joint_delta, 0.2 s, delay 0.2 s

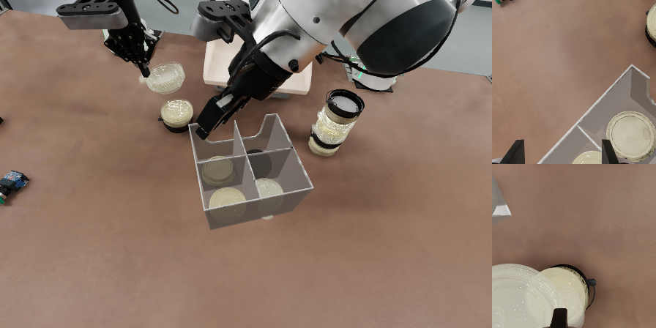R joints 5 -9 24 -140 18 137 20, 424 -260 204, 4 18 -98, -5 -98 -18, 1. L joints -26 50 -22 -56 -6 123 83, 631 -55 258, 1 -49 -87, -89 40 -23, 65. Camera 932 5 567, -59 2 -81, -9 99 9

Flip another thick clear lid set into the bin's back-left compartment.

R526410310502865418217499 L546405447361258561117511
